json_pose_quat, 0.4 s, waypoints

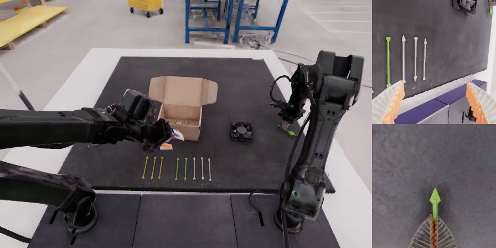R 395 -429 20, -4 1 -100, 61 -79 -3, 2. L 195 35 151, 29 -71 -65, 0 -68 74, 53. Camera -220 2 629, 72 0 -69, 0 -100 0
{"right": {"position": [0.395, -0.429, 0.020], "rotation": [0.011, -0.947, -0.322, 0.016], "gripper": 0.002}, "left": {"position": [0.195, 0.035, 0.151], "rotation": [0.398, 0.906, 0.057, 0.134], "gripper": 0.053}}

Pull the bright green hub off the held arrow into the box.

{"right": {"position": [0.375, -0.366, 0.064], "rotation": [0.065, -0.960, -0.270, 0.024], "gripper": 0.000}, "left": {"position": [0.198, 0.030, 0.145], "gripper": 0.054}}
